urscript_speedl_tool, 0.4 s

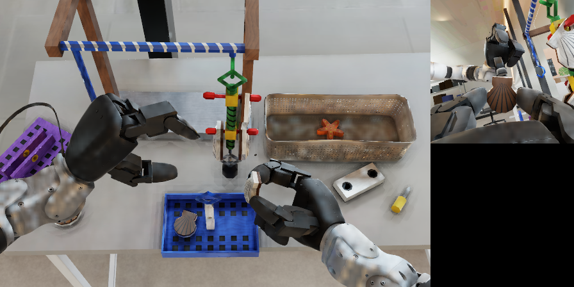R 36 553 293, -88 -46 7, -7 28 96, 31, tips -21 79 124, -19 118 116, -53 60 57. L -53 483 308, 84 51 17, 45 -84 30, 51, tips 5 51 129, 5 112 133, 42 40 58. Camera 702, -2 83 55, 100 2 0

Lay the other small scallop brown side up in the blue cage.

speedl(in_tool([-0.058, 0.003, -0.018, -0.03, -0.58, -0.11]), a=5) # right
rq_move(255) # right
set_thumb([0.000, 0.000, 0.000]) # right
set_index([0.000, 0.000, 0.000]) # right
set_middle([0.000, 0.000, 0.000]) # right
speedl(in_tool([0.008, 0.001, -0.023, 0.00, -0.01, -0.01]), a=5) # left
rq_move(98) # left
set_thumb([0.000, 0.000, 0.000]) # left
set_index([0.000, 0.000, 0.000]) # left
set_middle([0.000, 0.000, 0.000]) # left
